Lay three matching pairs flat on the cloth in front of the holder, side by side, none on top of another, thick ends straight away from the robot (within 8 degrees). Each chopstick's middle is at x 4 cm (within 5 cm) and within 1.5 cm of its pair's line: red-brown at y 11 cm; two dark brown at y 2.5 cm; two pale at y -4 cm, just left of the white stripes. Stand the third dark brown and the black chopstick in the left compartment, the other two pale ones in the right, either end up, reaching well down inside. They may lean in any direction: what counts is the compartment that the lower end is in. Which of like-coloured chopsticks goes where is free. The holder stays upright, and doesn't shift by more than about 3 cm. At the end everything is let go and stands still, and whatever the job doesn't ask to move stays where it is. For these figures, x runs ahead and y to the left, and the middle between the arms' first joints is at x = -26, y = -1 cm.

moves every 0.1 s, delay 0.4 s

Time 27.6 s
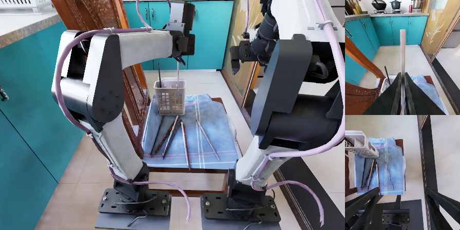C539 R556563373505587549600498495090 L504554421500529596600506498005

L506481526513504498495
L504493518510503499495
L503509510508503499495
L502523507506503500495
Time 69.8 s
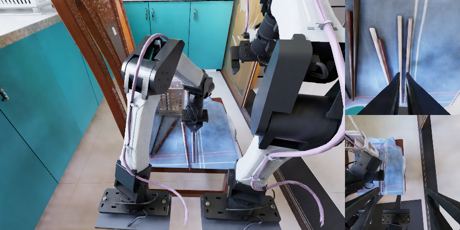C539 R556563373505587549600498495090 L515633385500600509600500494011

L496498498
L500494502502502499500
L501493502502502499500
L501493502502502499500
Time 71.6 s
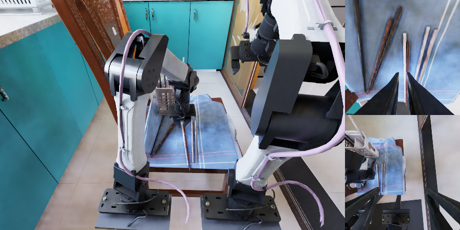C539 R556563373505587549600498495090 L504630387500600510600500502015

L500512499
L500512499497500501500
L500512499497500501500
L500510499
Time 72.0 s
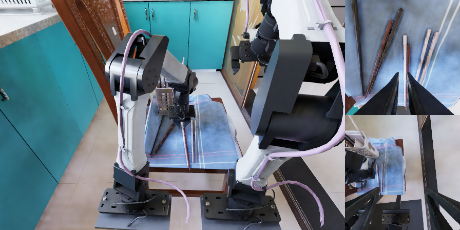C539 R556563373505587549600498495090 L504631388501599511600499503015

L500505501
hold
hold
hold
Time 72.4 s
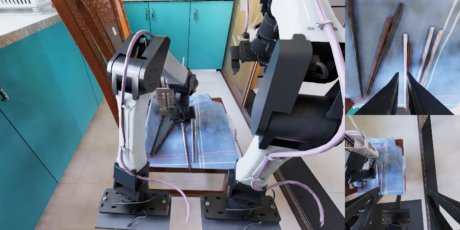C539 R556563373505587549600498495090 L504634387500600509600500503015

hold
L502505501
L503510502
L503514502
L502514501
L501513499
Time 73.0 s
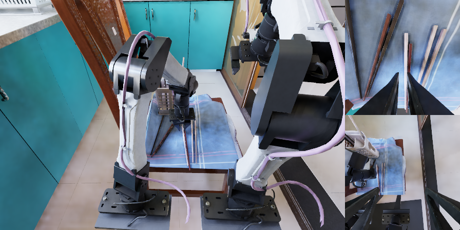C539 R556563373505587549600498495090 L504635387500600509600500503015

L500512497
L500509497
L500506496
L499505496
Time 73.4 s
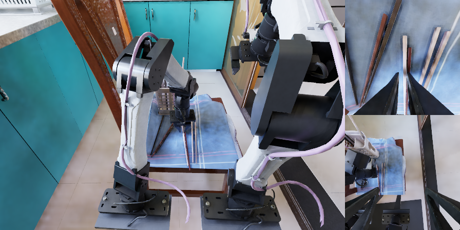C539 R556563373505587549600498495090 L505638389500600509600500503015

L499505495
L499505495
L499505495
L499505495
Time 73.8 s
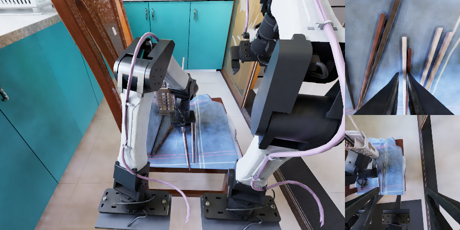C539 R556563373505587549600498495090 L505640389501599510600499503015

L499504495
L499504495
L498504495
L498504496
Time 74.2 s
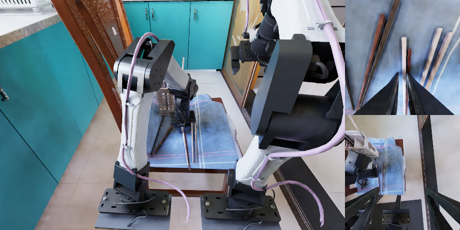C539 R556563373505587549600498495090 L505640389501599510600499503015

L498504496
L498504496
L498502496
L498501496
L498501496499500501484
L499501497499500501484
L496501496499499502495
L496501496499499502495
L495501496499499502495
L496501496
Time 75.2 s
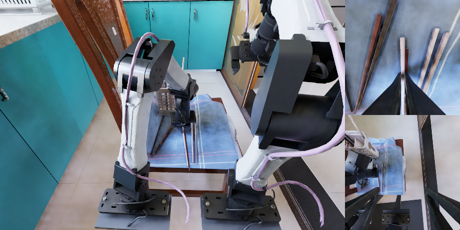C539 R556563373505587549600498495090 L506640389502599511600497502005

L496501496
L496501496
L496501496
L496501496
L496501496
L496501496
L496501496
L496501496
L495501496
L495501496
L496501496
L496501496
L496494496
L496487496
L496468497505499503495
L496450497511499503495
L496431501519499503495
L501418507526500501495
L502437509522499500495
L500461508514498500495
L498483505507498501495
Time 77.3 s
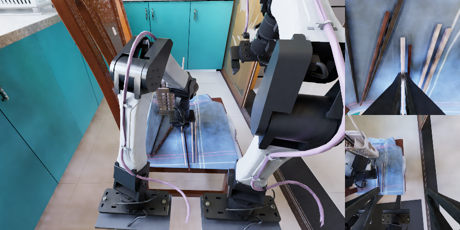C539 R556563373505587549600498495090 L504635387499599513600501503005

L499489504504498500495
L501488505504499499495
L502487506505499499495
L502487506505499499495
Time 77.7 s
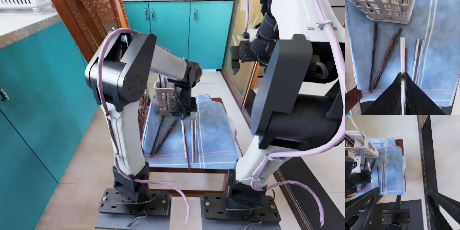C539 R556563373505587549600498495090 L504619388499596529600501502005

L503487506505500498495
L503488505504500498495
L503491505503500498495
L503495504
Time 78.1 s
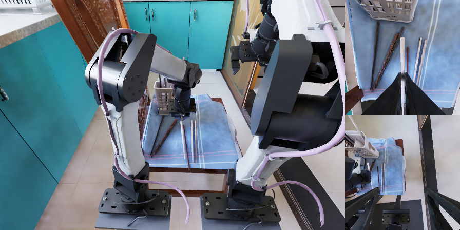C539 R556563373505587549600498495090 L504620387497596529600502503005

L502498503
L502499502
L501499501
hold
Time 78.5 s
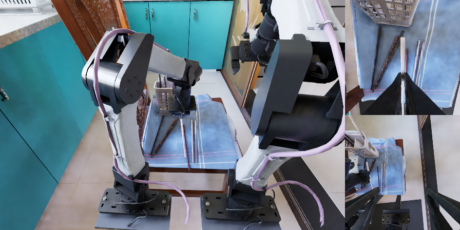C539 R556563373505587549600498495090 L504617388498595532600501503005

hold
hold
L500482501506501500495
L498463503512502500495
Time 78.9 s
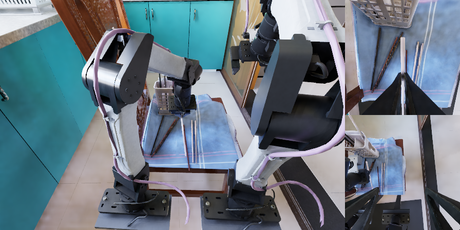C539 R556563373505587549600498495090 L504617389498595533600501503005

L497441504519502500495
L494430505522502501495
L492428505523503503495
L491430505522503504495
L490433505522503505495
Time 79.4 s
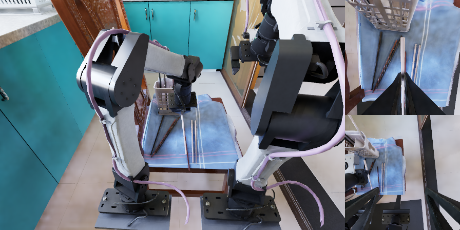C539 R556563373505587549600498495090 L505610389500592539600499503005

L490433507522503506495
L491434512524503506495
L492434518525503506495
L494439528526503505495
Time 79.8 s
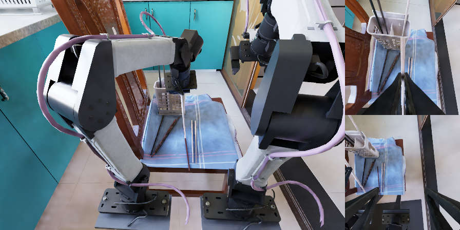C539 R556563373505587549600498495090 L504586391504578562600495500005

L496440537527503504495
L497452545526503503495
L496461550524502502495
L498470553523503502495
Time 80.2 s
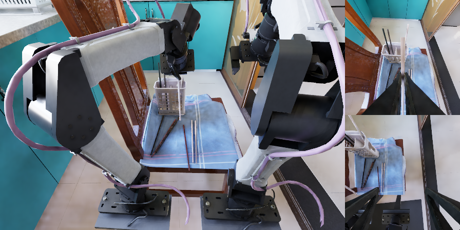C539 R556563373505587549600498495090 L502565394504561579600498496005

L503484555519504502495
L505493556517505502495
L506499555515505502495
L506501542512505502495
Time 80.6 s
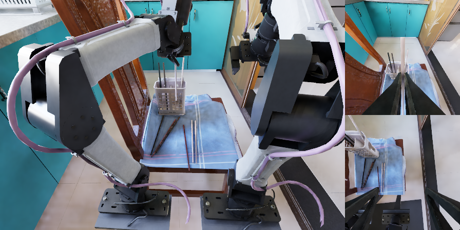C539 R556563373505587549600498495090 L500551404504541591600501496005

L506501541512505502495
L505499543514505501495
L503501543513505501495
L502502541511504502495
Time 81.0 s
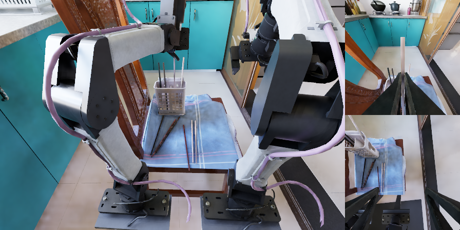C539 R556563373505587549600498495090 L499549420504528596600503495005

L503497536511504501495
L503497525510504501495
L503502516509504500495
L501516507507503501495
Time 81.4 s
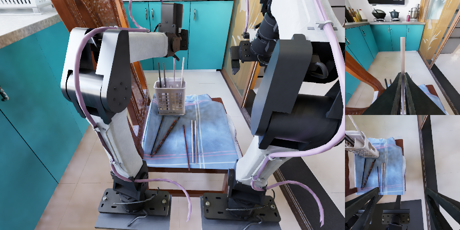C539 R556563373505587549600498495090 L500551431505520598600504494005

L501533504504503501495
L500548503502502502495
L500549503502502501495
L500544503503502501495
